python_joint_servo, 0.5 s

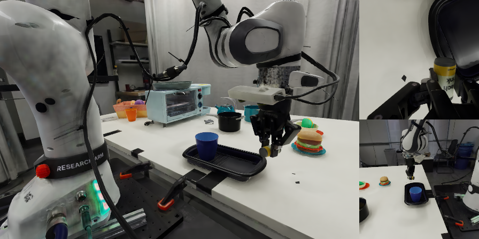R joints -31 8 -3 -143 5 151 -16, 389 -259 74, 0 2 -100, 37 93 2, 26. Camera -84 -415 289, 66 70 -25, 72 -70 -6
arm.servo_j([-0.542, 0.145, -0.047, -2.497, 0.084, 2.630, -0.272])
arm.gripper.move(0.026)

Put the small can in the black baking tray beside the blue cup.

arm.servo_j([-0.465, 0.037, -0.006, -2.683, 0.031, 2.717, -0.031])
arm.gripper.move(0.000)
